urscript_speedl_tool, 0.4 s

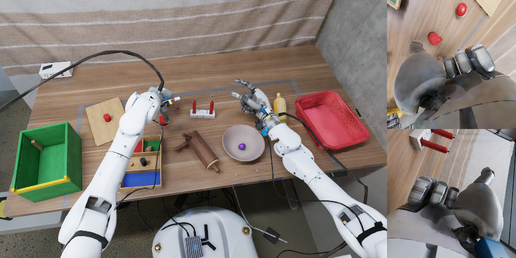R 155 686 620, -97 -6 25, -22 -35 -91, 95, tips -63 -111 233, -62 -224 231, -20 -142 134, 1 -143 131, 21 -149 124. L -117 777 577, -26 97 -1, -2 0 100, 69, tips -74 126 220, -74 209 220, -32 149 122, -11 150 120, 9 156 113. Camera 850, 0 84 54, 100 0 0

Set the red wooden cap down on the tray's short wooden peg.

speedl(in_tool([0.000, 0.000, 0.000, 0.00, 0.00, 0.00]), a=5) # right
rq_move(0) # right
set_thumb([0.000, 0.000, 0.000]) # right
set_index([0.000, 0.000, 0.000]) # right
set_middle([0.000, 0.000, 0.000]) # right
set_ring([0.000, 0.000, 0.000]) # right
set_little([0.000, 0.000, 0.000]) # right
speedl(in_tool([0.009, 0.007, 0.044, -0.01, 0.00, -0.03]), a=5) # left
rq_move(96) # left
set_thumb([0.004, 0.012, 0.001]) # left
set_index([0.004, -0.009, 0.001]) # left
set_middle([0.000, 0.000, 0.000]) # left
set_ring([0.000, 0.000, 0.000]) # left
set_little([0.000, 0.000, 0.000]) # left
